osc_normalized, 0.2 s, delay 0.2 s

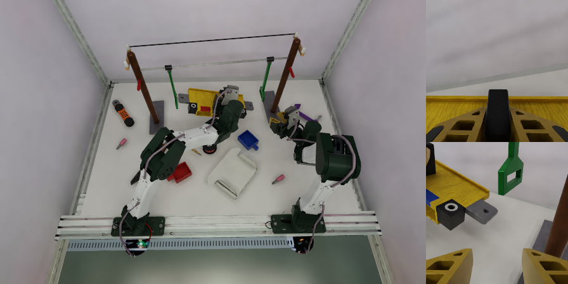R 417 -256 120, 82 57 -12, 57 -82 -1, 37. L 492 -26 176, 97 14 -18, 9 -95 -30, 16. Camera -172 10 950, 50 0 -87, -1 -100 -1

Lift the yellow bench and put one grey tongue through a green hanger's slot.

[0.000, 0.000, 0.000, 0.000, 0.000, 0.000, 0.21, 0.001, 0.002, -0.009, 0.005, 0.009, 0.000, 1.00]
